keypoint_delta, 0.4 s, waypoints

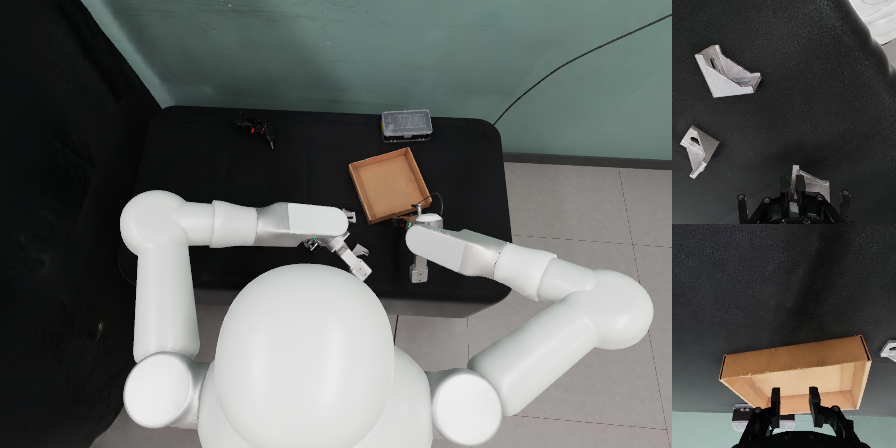R 190 1055 414, -4 87 49, -100 0 -9, 27. L -46 1079 356, -8 97 22, -67 11 -73, 7. Camera 1153, -1 94 35, 100 1 0

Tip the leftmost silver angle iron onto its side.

R500500500504500500495500500 L501517474491485551490486533
